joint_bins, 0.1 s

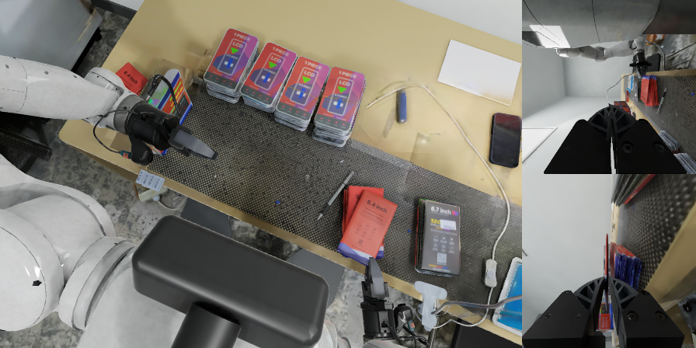R joints -97 -26 -2 -82 156 -22 88, 167 -260 56, 91 41 -3, -3 -1 -100, 6. L joints 150 21 -94 -106 65 -27 74, 221 146 275, -8 -100 0, -1 0 -100, 0. Camera 91 -11 871, 22 9 -97, 39 -92 0

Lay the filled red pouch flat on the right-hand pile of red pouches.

128 127 128 129 128 128 128 0 128 128 128 128 128 128 128 0
